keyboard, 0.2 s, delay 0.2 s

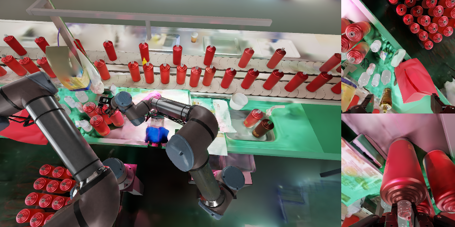R -381 853 584, -53 77 35, -56 0 -83, 22. L -641 542 372, -34 88 32, -69 0 -72, 87. Camera 1061, 1 84 54, 100 -1 0

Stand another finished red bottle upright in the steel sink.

R> d23 r27 s8 x22
